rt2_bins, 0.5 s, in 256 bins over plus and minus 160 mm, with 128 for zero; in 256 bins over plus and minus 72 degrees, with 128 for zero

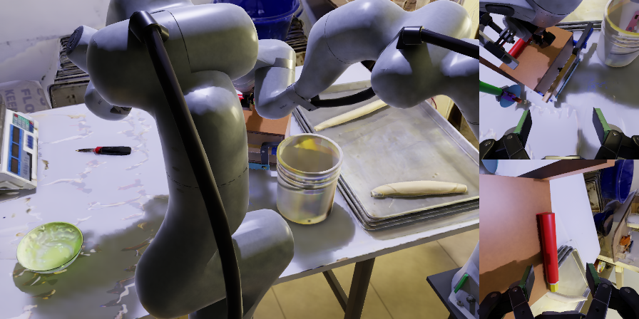R 706 17 189, 63 -34 -70, 61 -34 72, 76. L 562 241 256, 16 -66 -73, -99 -10 -13, 87. Camera -482 407 966, 74 -22 -64, -29 -96 -1

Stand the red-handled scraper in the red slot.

0 122 126 143 128 128 128 1 128 128 128 128 128 128 0
